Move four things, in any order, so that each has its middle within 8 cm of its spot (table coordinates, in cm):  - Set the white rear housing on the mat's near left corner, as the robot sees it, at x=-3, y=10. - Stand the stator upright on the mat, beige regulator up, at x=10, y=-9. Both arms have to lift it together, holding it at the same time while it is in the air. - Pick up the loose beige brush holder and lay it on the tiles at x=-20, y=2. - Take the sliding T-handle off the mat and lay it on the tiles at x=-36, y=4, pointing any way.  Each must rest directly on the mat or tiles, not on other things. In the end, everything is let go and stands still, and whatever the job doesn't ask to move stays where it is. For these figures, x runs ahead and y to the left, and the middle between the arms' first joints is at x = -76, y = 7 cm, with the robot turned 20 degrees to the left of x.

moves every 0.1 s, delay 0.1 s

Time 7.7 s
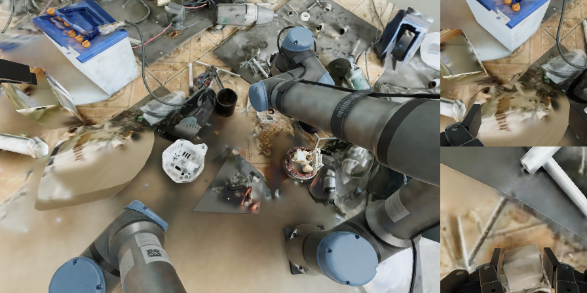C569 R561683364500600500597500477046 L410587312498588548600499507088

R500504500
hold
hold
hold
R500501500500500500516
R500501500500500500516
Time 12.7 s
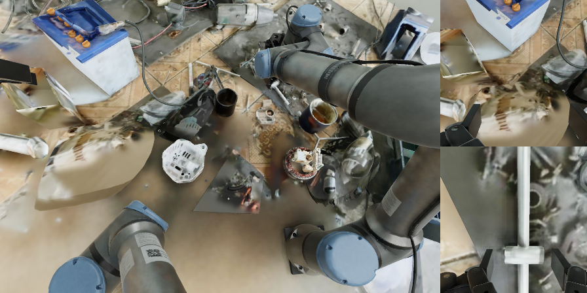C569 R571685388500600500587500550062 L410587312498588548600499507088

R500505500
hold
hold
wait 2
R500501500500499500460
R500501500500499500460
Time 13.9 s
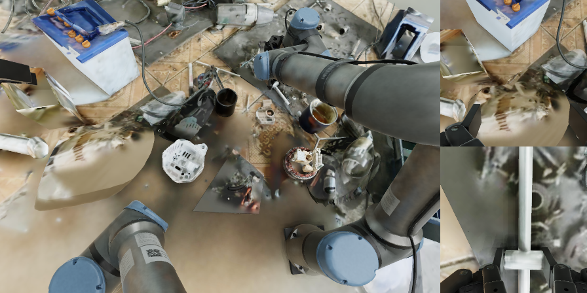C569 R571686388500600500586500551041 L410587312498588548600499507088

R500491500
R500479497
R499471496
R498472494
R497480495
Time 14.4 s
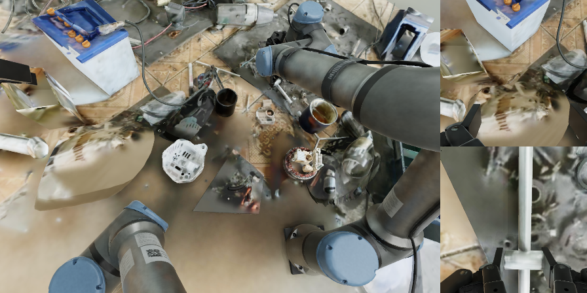C569 R571680387500600499586500551041 L410587312498588548600499507088

R497490497
R498495498
hold
hold
hold
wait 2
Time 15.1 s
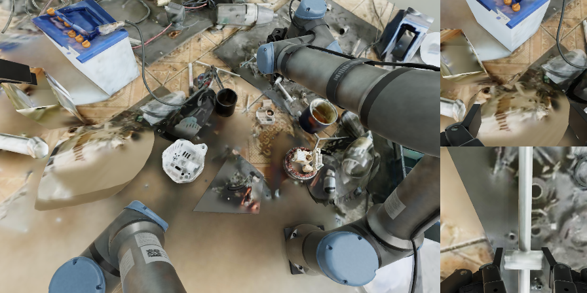C569 R571677386500600500586500551041 L410587312498588548600499507088

hold
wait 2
R499494495 L502503500500502501500
R498488490 L504505500499505501500
R494472476500498500490 L510513500498511503500
R491461466500497500490 L514518499497516503500
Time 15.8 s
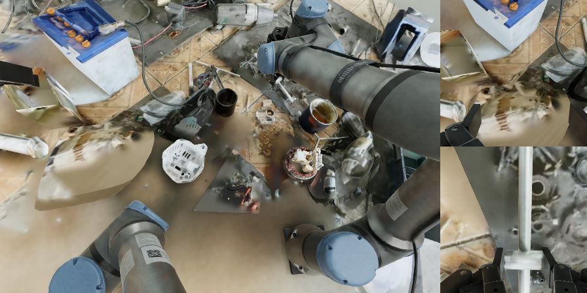C569 R570674384500600500586500551041 L410588312498588548600500505088

R487450454500495500490 L521527499496523505500
R486448450500496500490 L524531499495527506500
R484454442500495500490 L528536499495530507500
R483462438500495500490 L527536499495530508500
R481477432499495500490 L527536499495530508500
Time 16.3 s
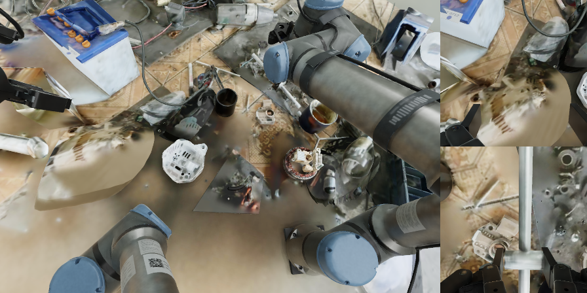C569 R564652362500600500582500557041 L421601311507591540594508466088

R480486429499496500490 L527536499495530508500
R480496427500496500490 L527536499495530507500
R480499427500495500490 L527536499494531507500
R481512430500495500490 L527536499494531507500
R481523433500495499490 L527536499494531507500
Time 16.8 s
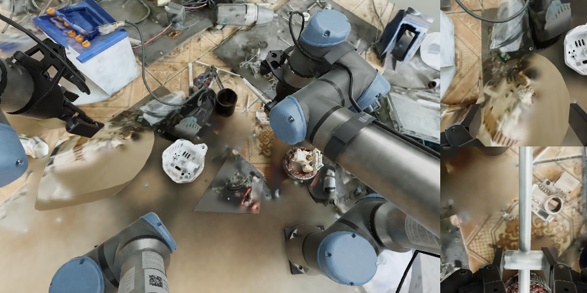C569 R554648329500600500578500563041 L433617311512595528565513426088

R486546451500497500490 L527536498495530507500
R490561467 L527536499495530508500
R497571486 L527536498495530508500
R499571493 L526536499495530507500
R501555499 L522531498495526506500
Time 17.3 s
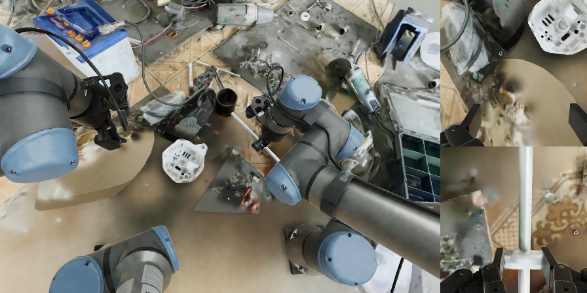C569 R549671312499600500576501565041 L445633310511598514522512403088

R501541499 L519526499496521505500
R500523500 L513517499497514504500
R500517500 L509512500498510502500
R500508500 L503505500499504501500
R501504500 L502503500
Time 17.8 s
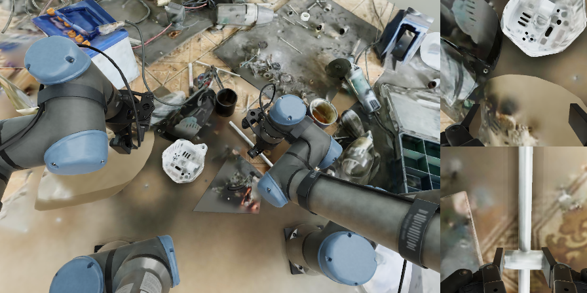C569 R549685312499600500576501565041 L452642310507600507495507400088

L500501499
hold
hold
hold
R501501500500500499516
R500500500500500499516
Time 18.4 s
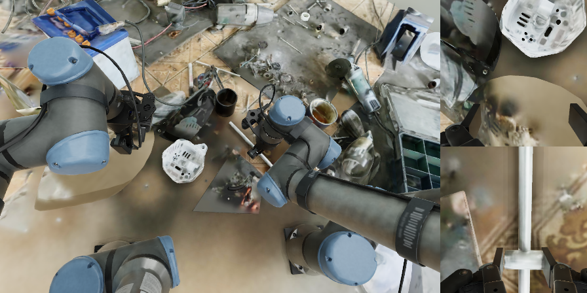C569 R549686312499600500576501565041 L452643310507600507494507400088

R500500499500500500516
R499500500500500500511
hold
hold
hold
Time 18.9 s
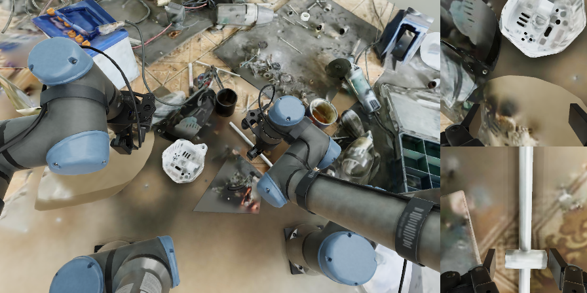C569 R549686312500600500576500565057 L452643310507600507494507400088

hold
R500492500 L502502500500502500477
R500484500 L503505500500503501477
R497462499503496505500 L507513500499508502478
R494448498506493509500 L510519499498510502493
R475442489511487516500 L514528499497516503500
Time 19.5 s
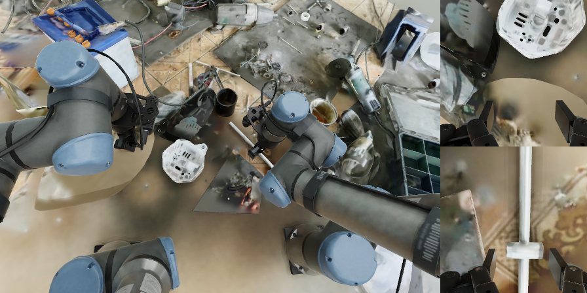C569 R549681312500600500575500566057 L453644309506600506491507401065

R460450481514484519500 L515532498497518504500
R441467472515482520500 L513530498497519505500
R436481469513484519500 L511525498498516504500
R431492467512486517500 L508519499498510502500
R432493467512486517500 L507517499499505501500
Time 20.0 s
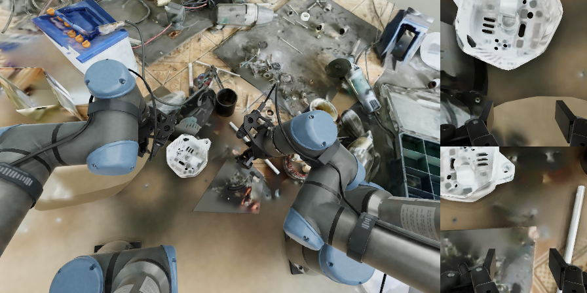C569 R527661302467593517555504583057 L459658308501600501463501407065

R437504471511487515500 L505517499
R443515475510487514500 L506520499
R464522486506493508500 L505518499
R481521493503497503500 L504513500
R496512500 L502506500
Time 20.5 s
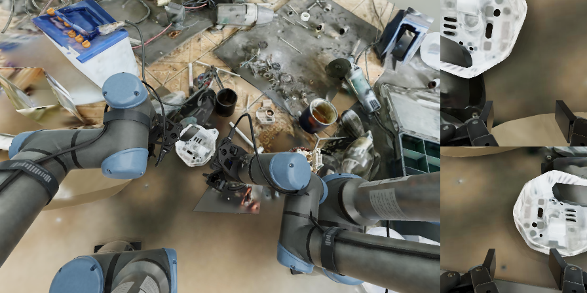C569 R502665291446581523539500592057 L461666308500600500461500408065

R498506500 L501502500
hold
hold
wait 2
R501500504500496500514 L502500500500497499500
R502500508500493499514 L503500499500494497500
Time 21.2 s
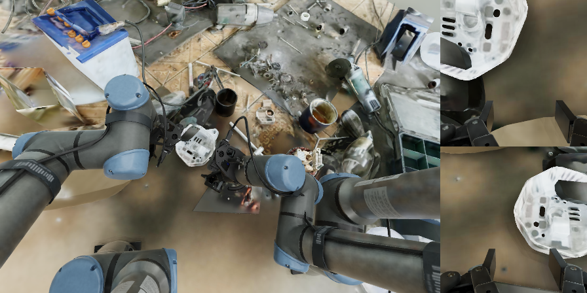C569 R501667291446581523539500592058 L461667308500600500461500408065

R504500519500484497513 L507501497501484494500
R506501527500478495500 L510501495501477491500
R508501538500470493500 L514501495501469488500
R509501542501466492500 L515500495501467486500
R510501546501463491500 L516501494501464486500
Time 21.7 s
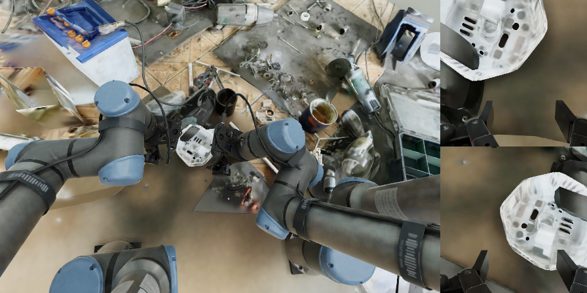C569 R503667300447584509514498599071 L465667306510599502486503401065

R510501546501463491500 L516501494501464486500
R509501541500467492500 L514501495501467487500
R508501536500470493500 L512500496501470488500
R507502525500479496500 L508500497501479492500
R505501517500486497500 L506500498500486495500
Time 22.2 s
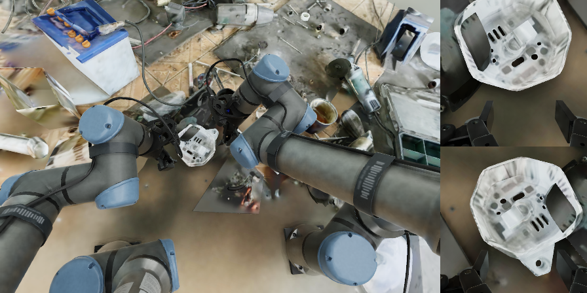C569 R508667321462591482457500590071 L472667304528595515543501410065

R502501507500495499500 L503500499500494498500
R500500503
hold
hold
hold
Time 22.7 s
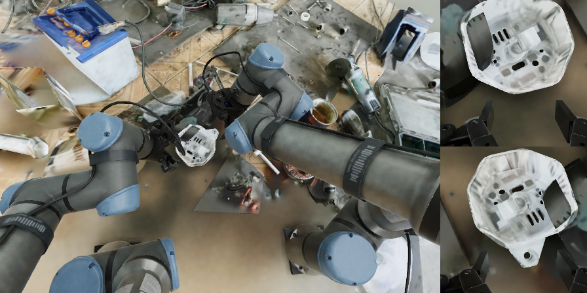C569 R508668324465591479449500586071 L473667303529594517551500414065

R500507498 L501506502
R498514497 L502513503
R497523496 L503522503
R496527496 L504526503
R495528496 L505527503
R494526496 L505526503
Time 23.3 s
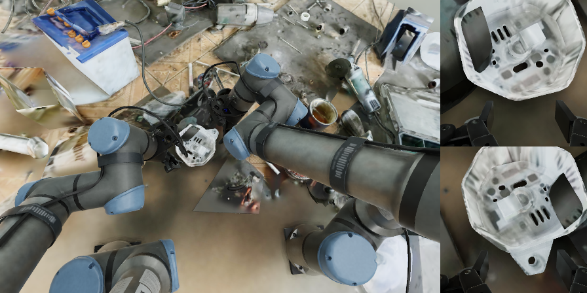C569 R507676323465591479449500586071 L475675305530594518551500414065

R493523496 L506523503
R493522495 L507522504
R493514496 L506514503
R495507497 L504508502
R496501498 L502502501
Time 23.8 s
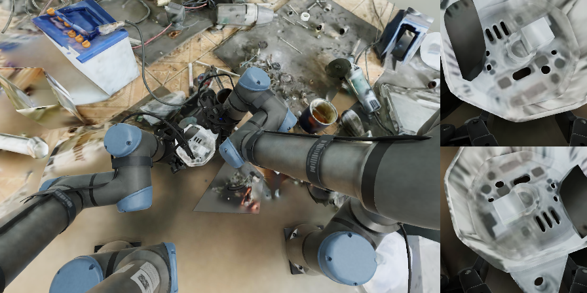C569 R505685322465591479449500586071 L477684306530594517551500414065

R497501498 L503501502
R498500499 L501500502
R499501499 L501499502
hold
hold
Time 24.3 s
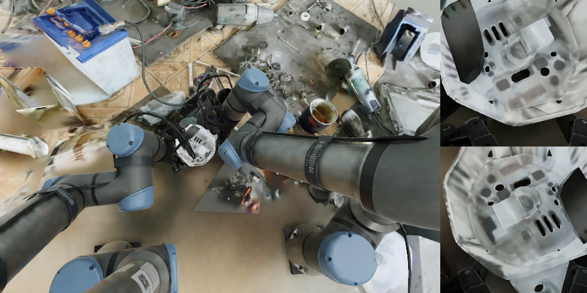C569 R504685321465591479449500586071 L478684306530594517551500414065

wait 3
R499499499
R498495499 L501495501
R498491499 L501491501
R500479499 L503479501
R502469499 L504471501
R505463498 L508464500
R507463498 L509465500
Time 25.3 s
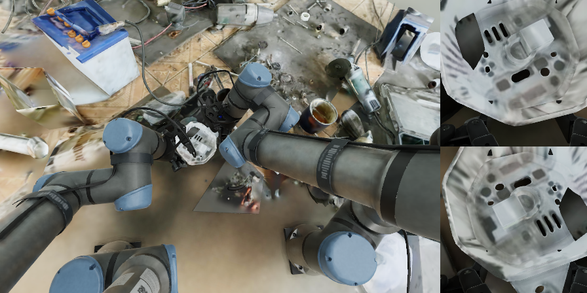C569 R505678321465591479450501586072 L479677306529594517551499414065

R506472498 L508473500
R503480499 L506482501
R500491499 L503492501
R499494499 L502495501
R498497499 L501498501
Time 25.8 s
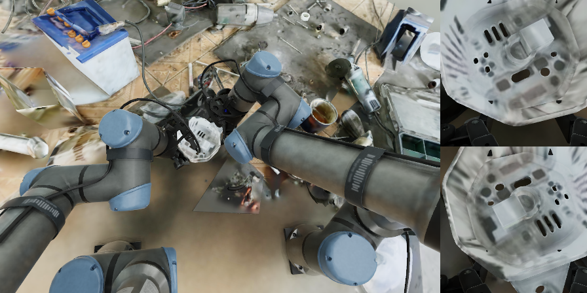C569 R507669320465591479450501586072 L482668305529594517551500414065

R498497499 L501498501
R498497499 L501499501
R498497499
R498497499
R498497499
R498497499
R498497499
R498498499
R498498499
R498498499
R500496503 L503497505
R502494506 L505495509
R507488516 L510489519501501499500
R511484523 L514485525
R517478535 L520479537
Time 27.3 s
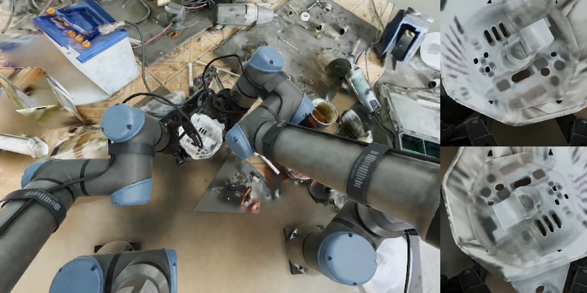C569 R509667324465592479450500586072 L484666309530594517551500414065

R520476541 L524477542
R524476547 L527477549
R524479548 L528480549
R526484550 L529485552
R526487551 L529488552
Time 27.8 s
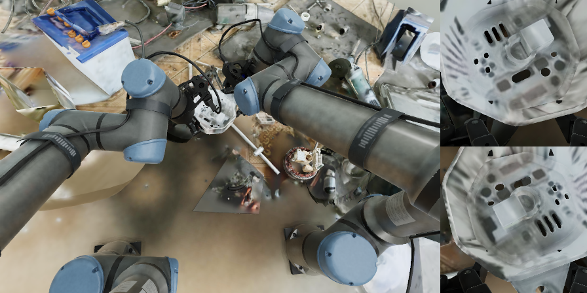C569 R520657343465592479450500586072 L494656329530594518551500414065

R526492551 L530493553
R526495551 L530496553500501500500
R527499552 L530499554
R527499552 L531499554
R527500552 L531500554
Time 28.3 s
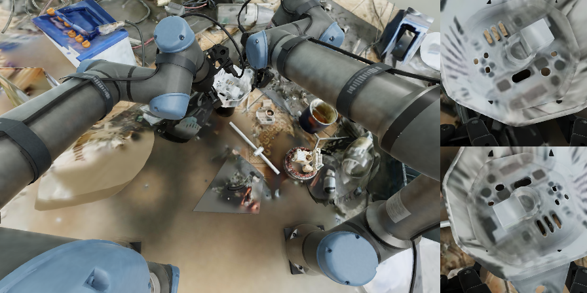C569 R533655367465591479450500586072 L507654353530594517550500413065

R527499552 L531500553
R527499552 L531500554
R526499551500501500500 L531499553
R527500551 L531500553
R526500551 L531499553
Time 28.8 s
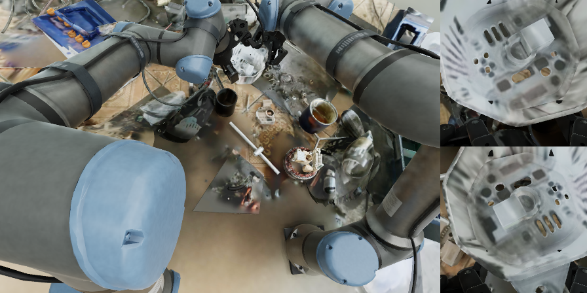C569 R547655391465592480450500587072 L521654377530594517550500413065

R526504551 L531504553
R526508551 L531507553
R523522545 L528522546
R520533539 L525533541
R512547524 L517547526
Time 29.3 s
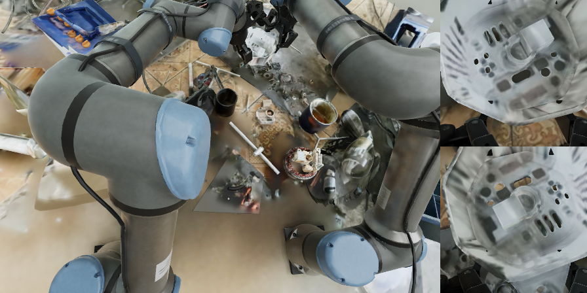C569 R559660414465592480451500587072 L533659400530594517550500413065

R507551516 L512551518
R500547504 L506547506
R499541501 L504541503
R498527498 L503527500
R498519498 L502519500
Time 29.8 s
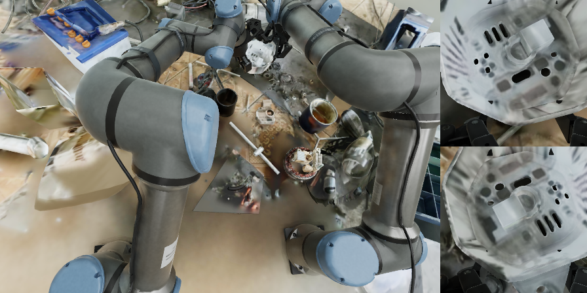C569 R562680420465592480451500587072 L537679406530594517550500413065

R497511498 L502511500
R497510498 L502510500
R497506498 L502506500
R497503498 L502503500
R497500498 L502501500
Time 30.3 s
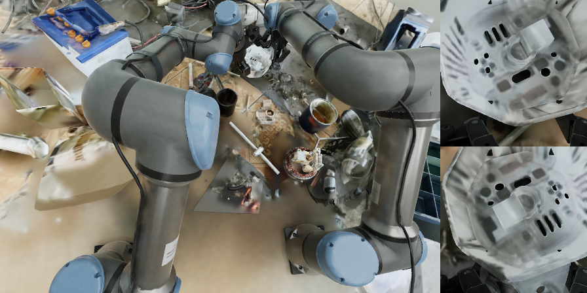C569 R562684420465592480451500587072 L537683406530594517550500413065

R497500498 L502500501
R497500498 L502500501
R497500499 L502500501
R497500499 L502500501
R497500499 L502500501
R497500498 L502500501
R497500498 L502500501
R497500498 L502500501
R497499499 L502499501
R497499499 L502499501
R499499499 L501500500
R500500500 L499500499
R502500501 L498500498
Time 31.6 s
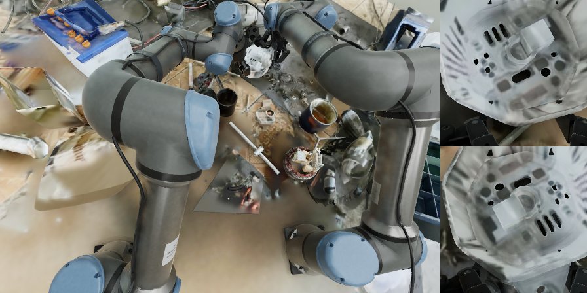C569 R562685420465592480451500587072 L537684406530594517550500413065

R503501502 L496500498
R503500502 L497499499
R502500501 L497500500
hold
hold
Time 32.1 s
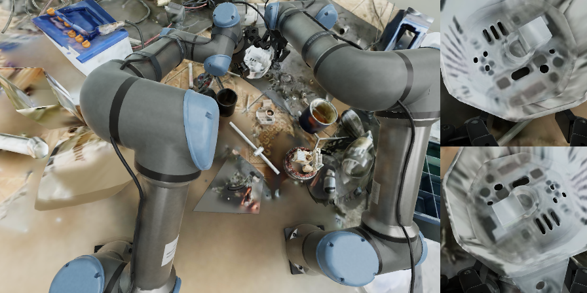C569 R563685420465591480450500587072 L536684405530594517550500413065

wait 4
R504495502500500500515 L498495499500501500523
R507489504500500500515 L496491497500501500523
R510475506500501500514 L492481495500501500522
R509466506500502500500 L491475494500501499510
R510450496500506500500 L493461493500505496500
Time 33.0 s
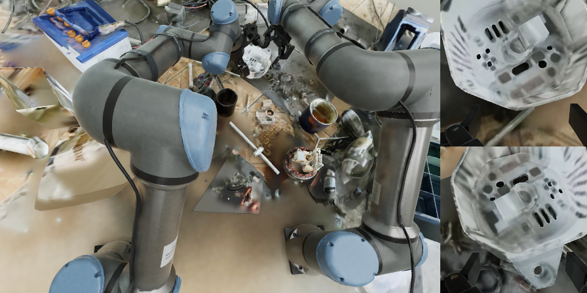C569 R565680421465591479451501587087 L534680404530594517549500413088

R510439488501509499500 L497453491501508494500
R514447464500511499500 L504452478501510492500
R517463448500511499500 L509459465502511491500
R520480433500511499500 L514474450501511491500
R520484433501510499500 L516485445502511491500
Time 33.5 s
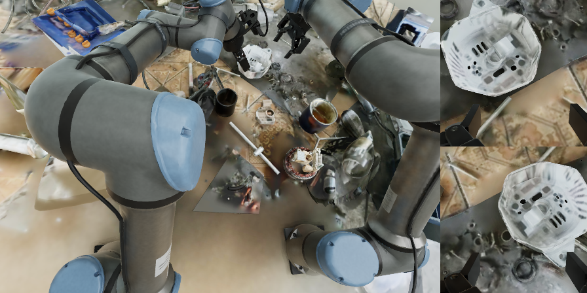C569 R571660408463592484464502593087 L534661394542590514537497407088

R520488431501509499500 L518494440501510492500
R520488432501509500500 L520494440502510492500
R520488431501510499500 L520495440502510492500
R520488431501510499500 L520495440502510492500
R520488431501510499500 L519495440501510492500
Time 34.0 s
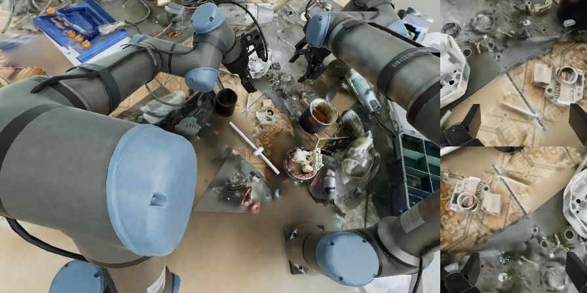C569 R580655377462592491478501598087 L542657368555583508521496402088

R520489432500509500500 L519495439501509492500
R520489432500509499500 L519495439501510492500
R520489432500509499500 L519495440502510492500
R521489431501510499500 L519495440502510493500
R521489431501510499500 L519495440501509493500
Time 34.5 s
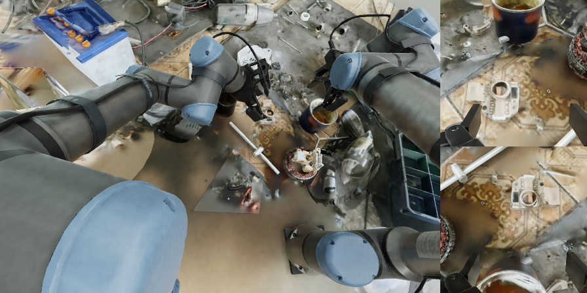C569 R589651345463593496493501600087 L550655340566575500505496400088

R520489431501510499500 L519496440501510493500
R520490431500509499500 L519496440501510492500
R519493431500510500500 L524501442502510492500
R518496431500510499500 L529505445501510491500
R510511443501508499500 L532514459501507494500
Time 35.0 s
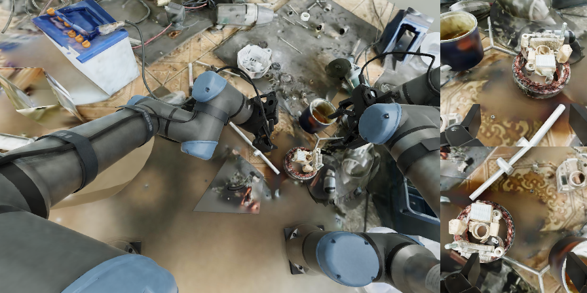C569 R597647317463593501506501600087 L558653316573568492491499400088

R502525455501506499500 L532520470500503497500
R495529476500503500500 L524519485
R494522489 L517515492
R496511499 L507508498
R498506500 L504504499
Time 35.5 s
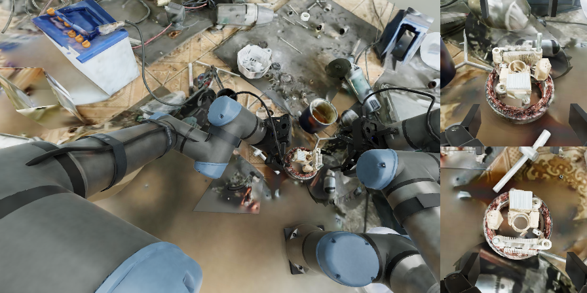C569 R598655299464593505515501599087 L570659303576564489485500401088

hold
hold
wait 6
R498504500497499500500 L505503500502497500500
R495509500493498501500 L510507500504494500500
R493514501491497501500 L514511498506492500500
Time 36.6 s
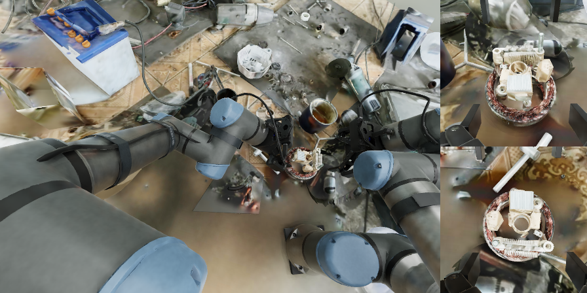C569 R598657299464593503514503599087 L571661303576564491487502401088

R493515502492497501500 L514513498506492499500
R494515501495498501500 L513512498504495499500
R495513501 L511511498
R496510500 L509507499
R496508500 L507505500
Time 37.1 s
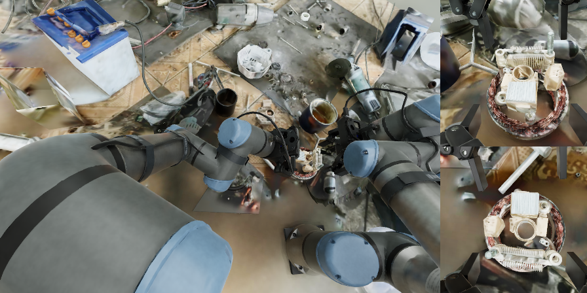C569 R595664299463593493511512599087 L577666302577564502496508400088

R497505498 L505503502
R498503497 L503502503
R499503497501500500500 L503502503499501500500
R499503499502501500500 L502502502498502501500
R498504500504501499500 L503503500497504501500
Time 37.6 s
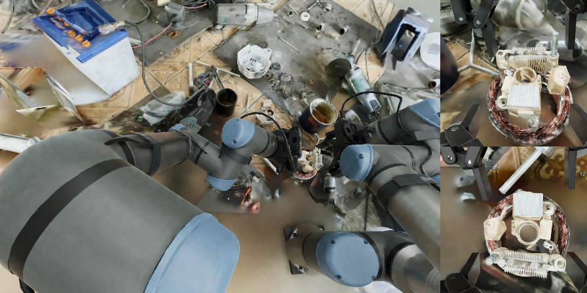C569 R594665299463593493511512599087 L579667303577564501495508400088

R498504501505502499500 L503503500497504501500
R497508501506502499500 L507504499497505500500
R497510502505502499500 L508507498496504500500
R495513502505502499500 L510509497496504500500
R495513503504502499500 L511509496497503500500
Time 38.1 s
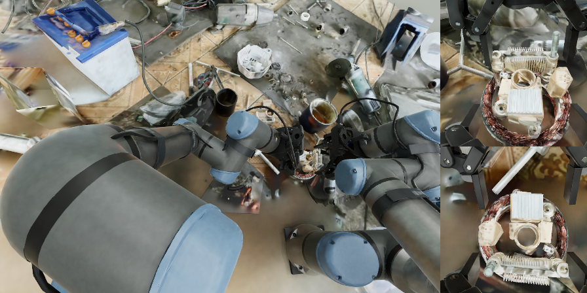C569 R593669299464593502514503599087 L582669302576564492488502401088

R497509502 L508506498
R499504501 L503502499
hold
hold
hold
R500500500500500500460 L500499500500501500460
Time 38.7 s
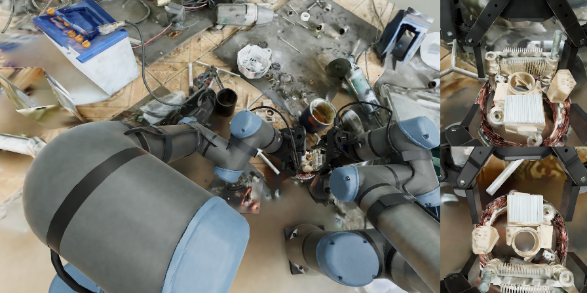C569 R592672300465594505516500599087 L584671301576564489486500401088

R500500500500500500460 L500499500500501500460
R500500500500500500460 L500499500500500500460
R500499499500499500460 L500499500500500500460
R500495500500499500460 L500495500500500500460
R500491500500500500460 L500491500500500500460
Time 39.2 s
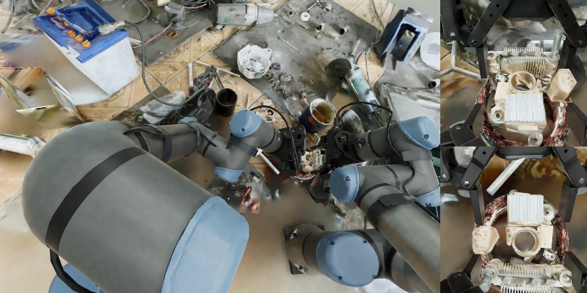C569 R592672299465594505516501599083 L584671301576564489486500401084

R500479502 L501478502
R500470503 L501469504
R501463506 L501462506
R501463508 L501463508
R501472507 L501471507
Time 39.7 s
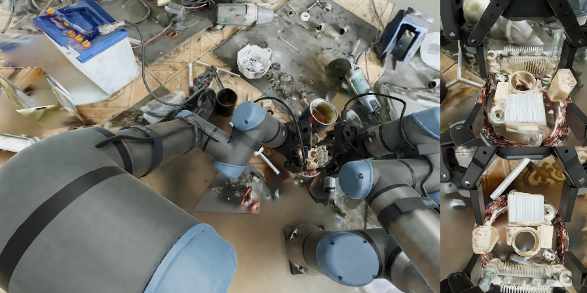C569 R592661300465594505516501599083 L584661302576565489486499401084

R501481505 L501480505
R500492503 L501491502
R500495502 L501494502
R500498501 L501497501
R500498501 L501497501
